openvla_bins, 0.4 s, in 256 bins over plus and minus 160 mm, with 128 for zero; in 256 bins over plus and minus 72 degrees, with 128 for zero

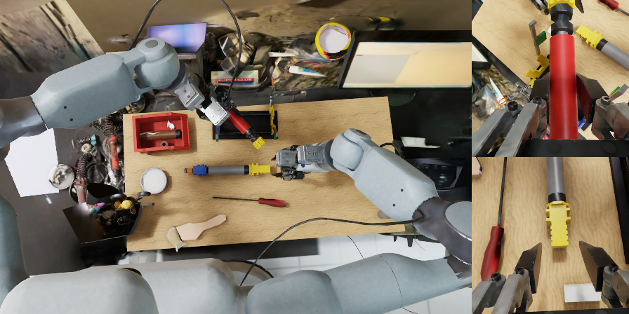R 110 29 1249, -53 14 83, -2 -99 16, 42. L -1 -99 1127, 56 32 76, -69 69 21, 26. Camera 1460, 0 -16 -99

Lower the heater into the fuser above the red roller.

128 129 128 128 128 128 106 153 115 156 106 114 80 0
